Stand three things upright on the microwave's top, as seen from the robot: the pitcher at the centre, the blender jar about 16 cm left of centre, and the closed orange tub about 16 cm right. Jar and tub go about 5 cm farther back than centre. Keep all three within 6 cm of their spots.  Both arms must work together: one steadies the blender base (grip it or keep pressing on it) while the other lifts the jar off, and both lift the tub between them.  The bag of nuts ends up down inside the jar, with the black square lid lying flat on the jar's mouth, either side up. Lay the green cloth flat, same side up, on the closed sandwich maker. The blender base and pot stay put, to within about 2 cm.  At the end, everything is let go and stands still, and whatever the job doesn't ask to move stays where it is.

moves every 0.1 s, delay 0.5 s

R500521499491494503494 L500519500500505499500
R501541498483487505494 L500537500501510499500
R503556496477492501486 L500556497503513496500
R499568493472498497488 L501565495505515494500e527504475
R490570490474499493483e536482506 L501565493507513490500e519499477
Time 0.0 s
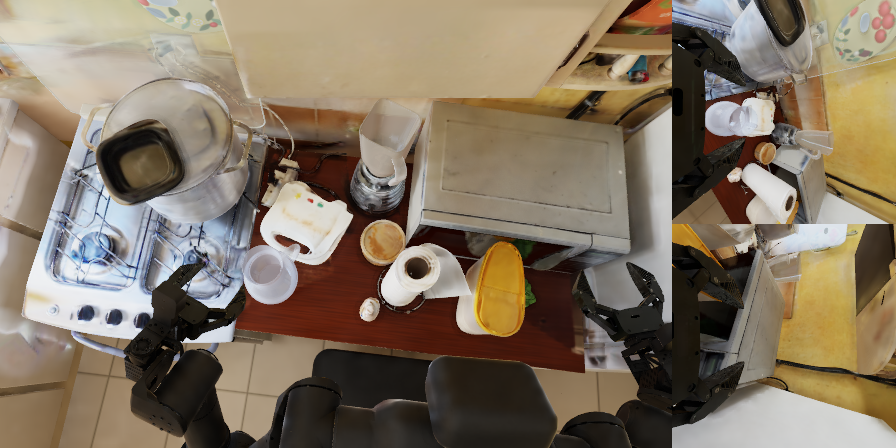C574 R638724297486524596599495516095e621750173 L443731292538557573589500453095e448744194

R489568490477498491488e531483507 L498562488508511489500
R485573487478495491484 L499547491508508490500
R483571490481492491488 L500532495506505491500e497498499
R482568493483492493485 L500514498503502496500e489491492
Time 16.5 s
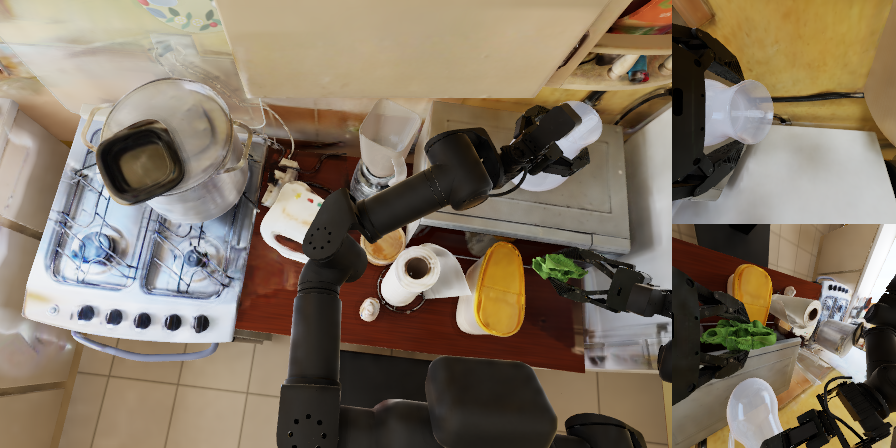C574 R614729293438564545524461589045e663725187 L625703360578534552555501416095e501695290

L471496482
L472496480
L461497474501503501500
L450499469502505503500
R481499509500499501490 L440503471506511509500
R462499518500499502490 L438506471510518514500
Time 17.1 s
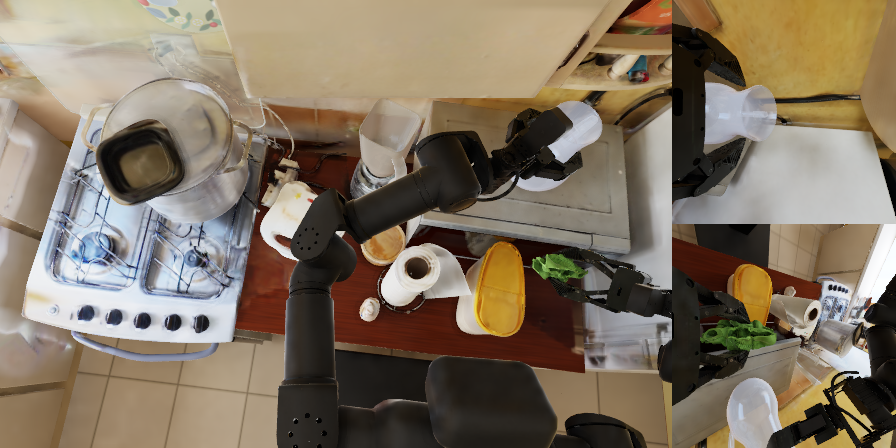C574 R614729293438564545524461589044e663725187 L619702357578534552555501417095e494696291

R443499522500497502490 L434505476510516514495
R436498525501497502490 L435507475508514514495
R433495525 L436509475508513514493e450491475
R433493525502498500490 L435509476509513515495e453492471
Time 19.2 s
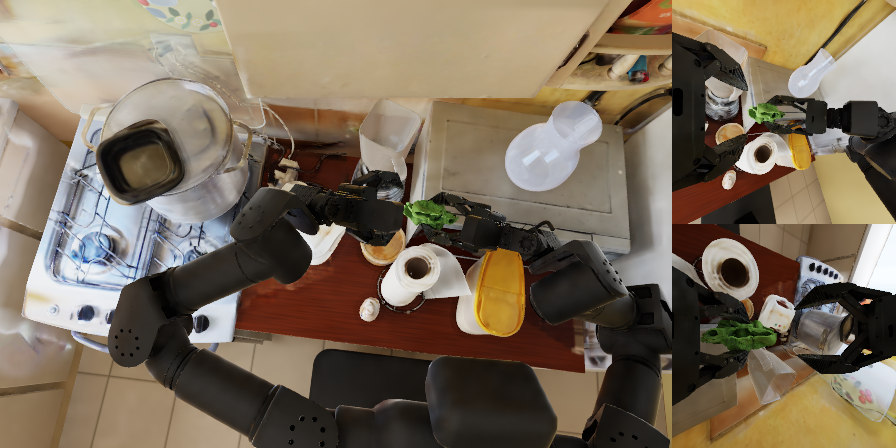C574 R548725321439564546524461589044e643717256 L534711318568571521486540410083e425686257

L507509502499500501460
L503504500499500501460
L501501500500500500460
L500500500500500500477
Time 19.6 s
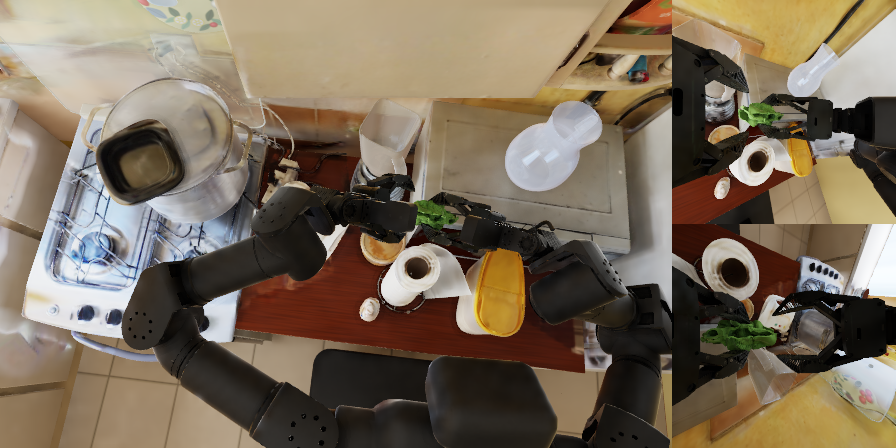C574 R548725321439564546524461589044e643717256 L541718320568570522486541410075e429689262

L500500500500500500489
L500500500500500500494
L500500500500500500494
L500500500500500500495
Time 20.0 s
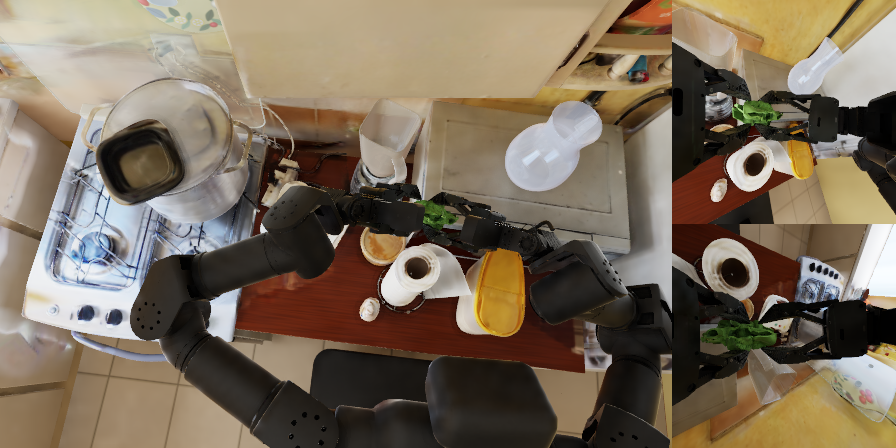C574 R548725321439564546525460589044e643717256 L544721321567571521486540409041e431690265

L500500500500500500505
hold
hold
hold
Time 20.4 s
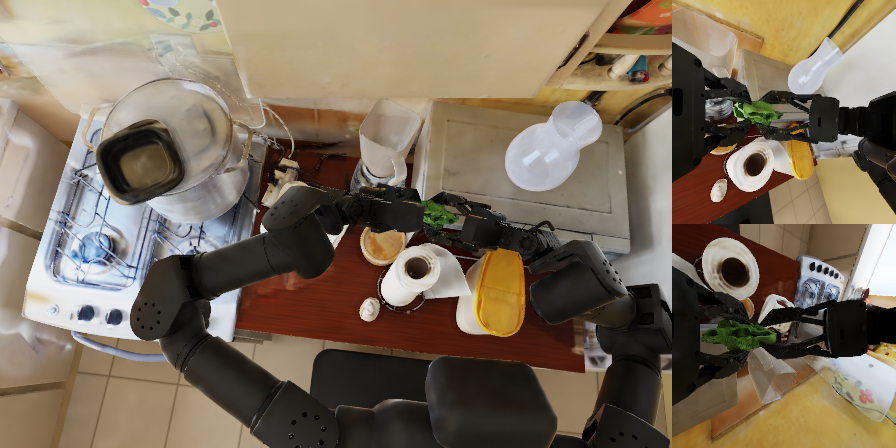C574 R548725321439564546525460588044e643717256 L544721321567571521486540409030e431690265

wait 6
R500500500500500500528
R500500500500500500528
R501500501500500500523
R501500501501500500510
R502500502
R502500501
hold
hold
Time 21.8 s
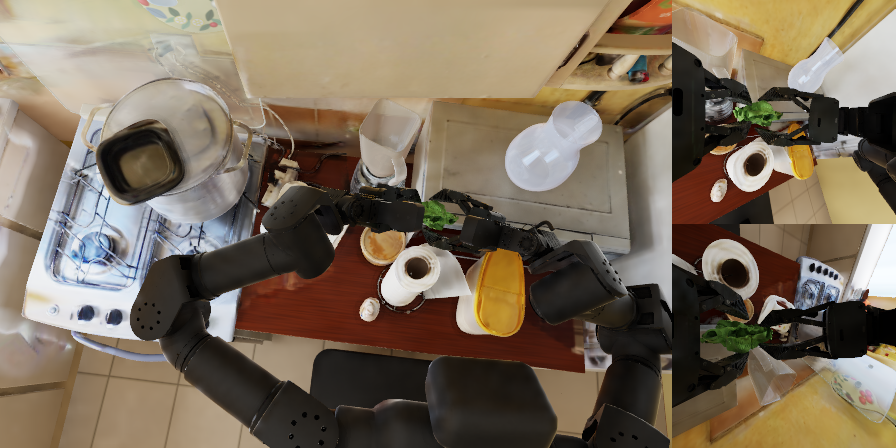C574 R548725321438564545524461589066e643717256 L544721321567571521486540409029e431690265

hold
hold
R510489493
R520478485
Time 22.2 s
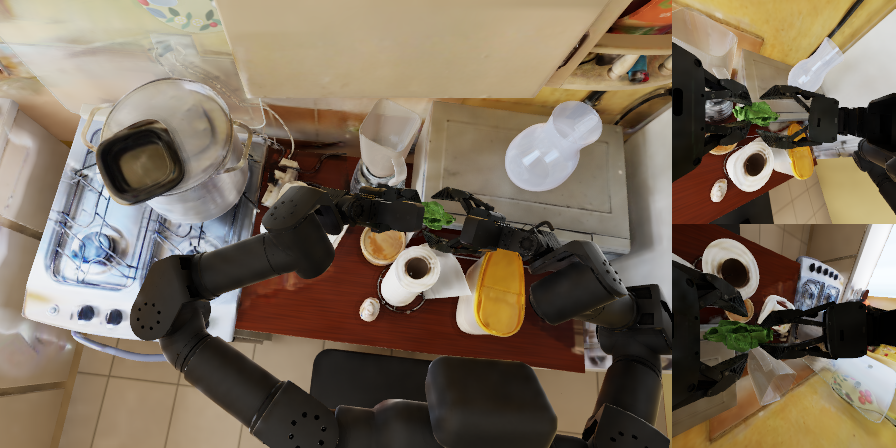C574 R548725321438564545524460589071e644717256 L544721321567571521486540409027e431690265

R525473486506498494500 L484496499499499498500
R524474488512496488500 L467491498498498497500
R514484498521492479495 L449508507495493494500
R504494507528489473495 L443526513493491491500
R502501508530486471492 L437542517491489492500
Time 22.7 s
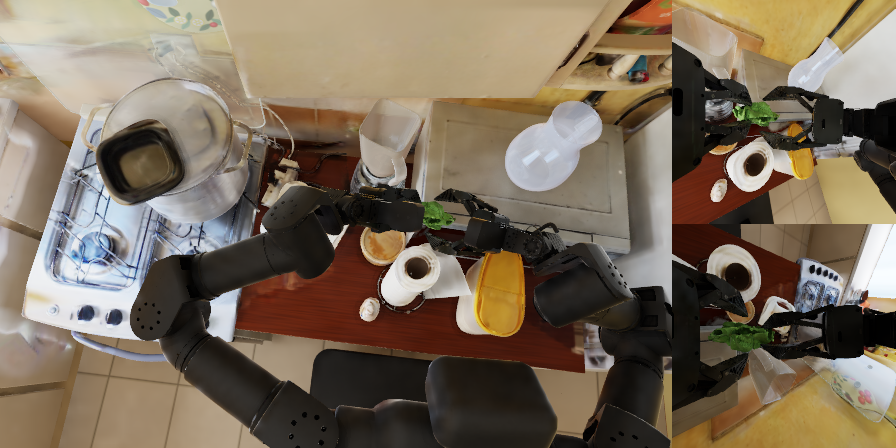C574 R550723319438565545524461589071e646715255 L544721321567571521486540409027e430690263

R504499507530484472494 L439546516492489493500
R507502510530483474491 L444551515493489493500
R505504512530482475493 L446555516493489493500
R506511513528481476491e516480477 L450559515493490493500
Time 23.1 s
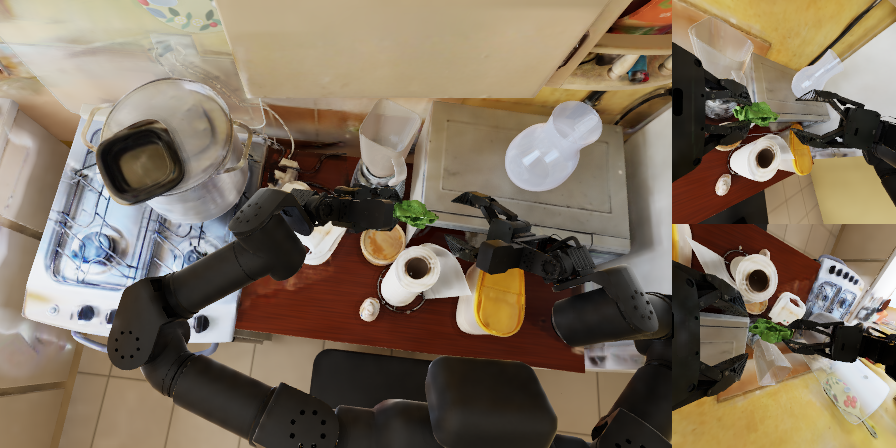C574 R557715316448565555506439579070e654702253 L530721322572566521493538408027e423689252

R504514515527479477494e514488478 L451559515494490493500
R507515519526478477492 L453561512494489494500
R507515519525477478494 L455562511494489494500
R510512519525476479492 L460562509495488493500
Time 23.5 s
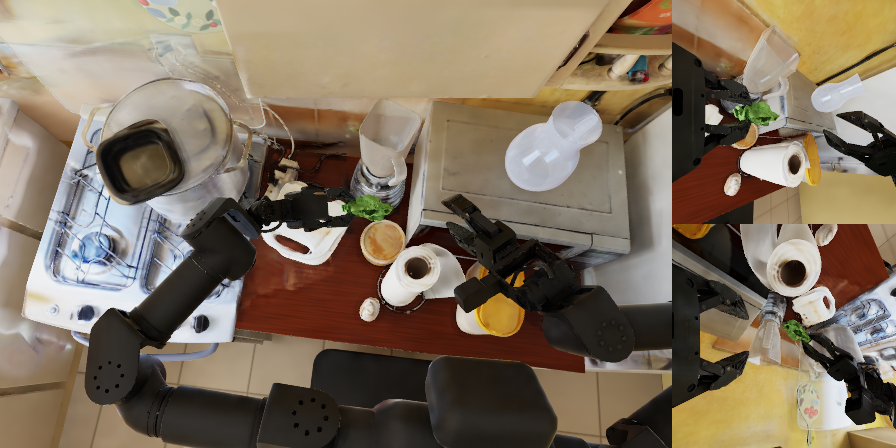C574 R556714320455554571463416540061e662686248 L508737329576559526510530405027e417688238

R511510518524475479494 L463563508496487493500
R514507517523475478492 L475556503497491495500
R515503515522474478494 L485548500497494496500e510535504
R515500513520474479493e497492504 L495535500498497498500e509530501
